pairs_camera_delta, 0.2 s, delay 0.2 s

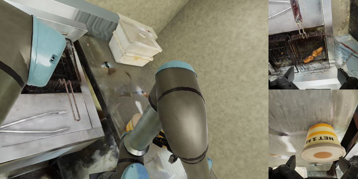R 120 259 958, -67 -28 69, -71 -4 -70, 88. L -392 -171 373, -64 10 76, -76 -16 -63, 88. Camera 776, 60 -55 -58

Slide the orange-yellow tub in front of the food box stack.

R: position x=-42 y=+71 z=-9 rotation rx=-6.1 ry=+2.7 rz=+0.5
